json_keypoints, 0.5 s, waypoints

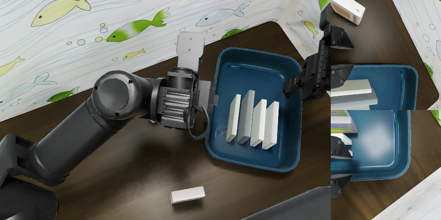R 303 -366 125, 9 -11 -99, -56 -83 4, 31. L 373 -119 146, 23 -31 -92, -53 -83 14, 30. Camera 159 55 766, 33 -13 -94, -36 -93 0
{"right": {"points": [292.0, -352.9, 243.8, 316.9, -344.8, 124.0, 288.6, -386.6, 126.0]}, "left": {"points": [344.7, -82.7, 256.5, 359.1, -140.3, 149.2, 385.9, -98.4, 142.1]}}

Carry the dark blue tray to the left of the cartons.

{"right": {"points": [242.7, -399.7, 230.5, 280.2, -371.9, 117.1, 253.1, -413.8, 109.1]}, "left": {"points": [335.9, -117.1, 225.5, 343.5, -172.5, 116.5, 370.2, -131.2, 108.7]}}
